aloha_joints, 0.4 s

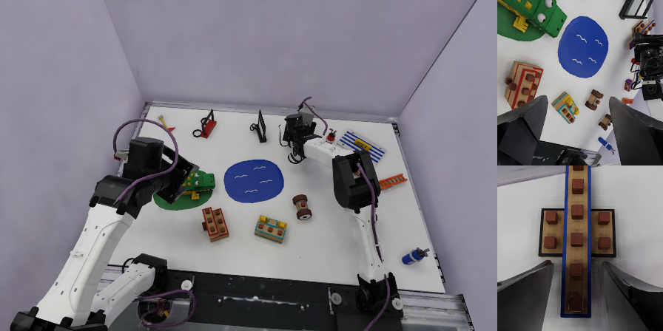R joints 23 143 107 -1 32 20, 605 -124 40, 84 -21 -51, -25 -97 0, 53. L joints -11 51 58 -52 0 -68, 241 231 244, 69 -12 -72, 58 -49 65, 73. Camera -135 50 882, 56 2 -83, 7 -100 3
[-0.200, 0.889, 1.011, -0.912, -0.008, -1.182, 0.81, 0.410, 2.493, 1.868, -0.012, 0.562, 0.342, 0.58]

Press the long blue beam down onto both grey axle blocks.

[-0.200, 0.889, 1.011, -0.912, -0.008, -1.182, 0.81, 0.404, 2.535, 1.882, 0.025, 0.544, 0.325, 0.59]
